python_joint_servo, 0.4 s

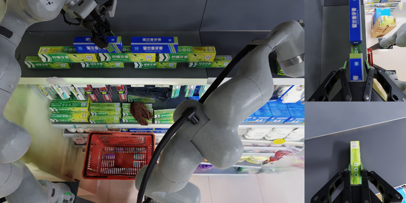R joints -22 14 -34 -83 38 123 -51, 532 -810 523, 63 -16 -76, -24 -97 0, 30. L joints -43 6 22 -70 -27 85 64, 498 -63 618, -1 -46 -89, -100 0 1, 62. Camera -105 -222 1175, 51 0 -86, 0 -100 0
right.servo_j([-0.383, 0.238, -0.597, -1.455, 0.658, 2.140, -0.895])
right.gripper.move(0.030)
left.servo_j([-0.759, 0.097, 0.384, -1.213, -0.477, 1.491, 1.121])
left.gripper.move(0.062)

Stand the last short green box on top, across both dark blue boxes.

right.servo_j([-0.384, 0.233, -0.595, -1.457, 0.658, 2.135, -0.892])
right.gripper.move(0.000)
left.servo_j([-0.757, 0.107, 0.389, -1.193, -0.482, 1.477, 1.118])
